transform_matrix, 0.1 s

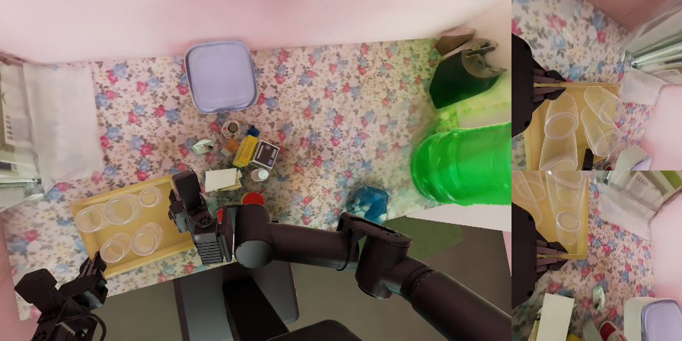R 309 176 40, 46 25 -85, 20 -96 -18, 5. L 188 390 32, 53 -12 -84, 15 -96 23, 6. Camera 327 145 782, 1 -24 -97, -18 -96 24
right matrix: 0.866 0.196 0.460 0.309 0.085 -0.964 0.250 0.176 0.493 -0.178 -0.852 0.040; gripper: 0.005
left matrix: 0.836 0.147 0.528 0.188 0.243 -0.963 -0.117 0.390 0.492 0.226 -0.841 0.032; gripper: 0.006

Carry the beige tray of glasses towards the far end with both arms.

right matrix: 0.866 0.196 0.460 0.310 0.085 -0.964 0.251 0.176 0.493 -0.178 -0.852 0.056; gripper: 0.000
left matrix: 0.838 0.149 0.525 0.188 0.244 -0.963 -0.116 0.390 0.488 0.225 -0.843 0.048; gripper: 0.000
